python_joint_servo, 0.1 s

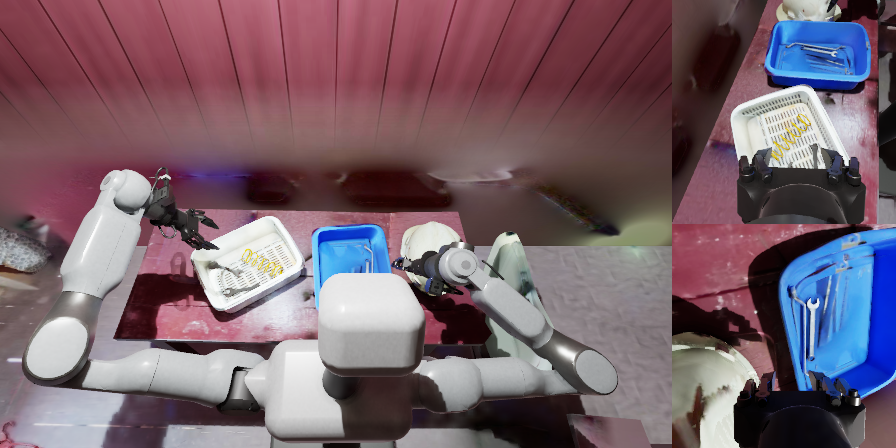R joints 51 1 -67 134 -5 29 -71, 381 -210 123, 41 29 -87, 11 93 36, 48. L joints 64 34 -39 -89 -61 14 84, 401 348 277, 11 -49 -86, -98 -19 -1, 71. Camera -130 24 1178, 54 -2 -84, -1 -100 2
right.servo_j([0.895, 0.026, -1.168, 2.333, -0.094, 0.503, -1.239])
right.gripper.move(0.048)
left.servo_j([1.125, 0.592, -0.689, -1.552, -1.071, 0.236, 1.474])
left.gripper.move(0.071)

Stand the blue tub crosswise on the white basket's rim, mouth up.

right.servo_j([0.878, 0.118, -1.184, 2.342, -0.168, 0.563, -1.235])
left.servo_j([1.109, 0.640, -0.631, -1.556, -1.124, 0.194, 1.450])
left.gripper.move(0.072)
